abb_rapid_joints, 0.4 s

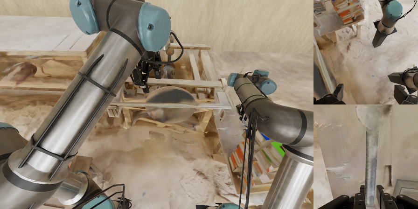R joints -103 -123 -74 -92 88 -190, 563 -523 112, -35 3 -94, -4 -100 -2, 24. L joints 54 -96 65 -61 -105 -102, 362 66 533, -13 -22 -97, -91 42 2, 88. Camera -71 37 896, 68 2 -73, 4 -100 1
T_ROB_R: MoveAbsJ [-102.7,-123.3,-74.4,-92.3,87.6,-190.2], vmax, fine, tool0;
T_ROB_R: g_MoveTo 24.2;
T_ROB_L: MoveAbsJ [53.7,-96.0,64.8,-60.7,-104.7,-101.7], vmax, fine, tool0;
T_ROB_L: g_MoveTo 87.6;

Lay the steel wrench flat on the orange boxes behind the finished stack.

T_ROB_R: MoveAbsJ [-103.5,-122.1,-71.0,-97.1,89.7,-183.4], vmax, fine, tool0;
T_ROB_R: g_MoveTo 0.2;
